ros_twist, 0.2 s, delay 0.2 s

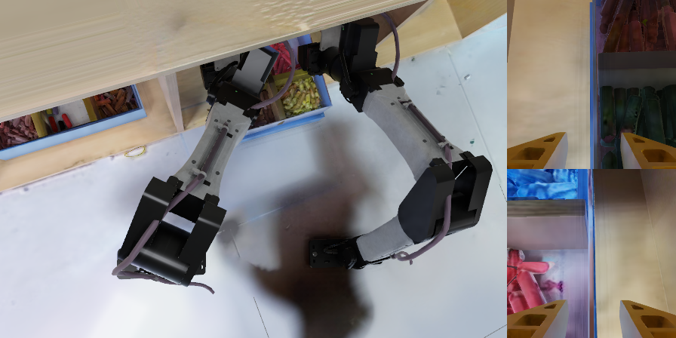R 500 -120 91, 65 19 -74, 27 -96 -1, 30. L 442 106 99, 67 21 -72, 29 -96 -2, 31. Camera 137 154 784, 10 -18 -98, -2 -98 18

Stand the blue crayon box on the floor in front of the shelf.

right_twist: {linear: {x: 0.003, y: 0.003, z: -0.001}, angular: {x: 0.00, y: 0.00, z: 0.00}}
right_gripper: {position: 0.030}
left_twist: {linear: {x: 0.000, y: 0.000, z: 0.000}, angular: {x: 0.00, y: 0.00, z: 0.00}}
left_gripper: {position: 0.030}
